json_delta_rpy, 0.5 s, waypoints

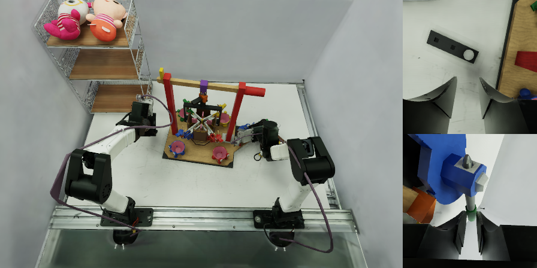R 438 -287 57, 87 10 -48, 46 18 87, 16. L 367 254 82, 63 -1 -78, 0 -100 1, 38. Camera -160 31 953, 51 -2 -86, 1 -100 3

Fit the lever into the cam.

{"right": {"position": {"x": 0.5, "y": 0.6, "z": 0.2}, "rotation": {"roll": -0.1, "pitch": 0.2, "yaw": 0.0}, "grip": 0.37}, "left": {"position": {"x": 0.0, "y": 0.0, "z": -0.1}, "rotation": {"roll": 0.0, "pitch": 0.1, "yaw": 0.0}}}
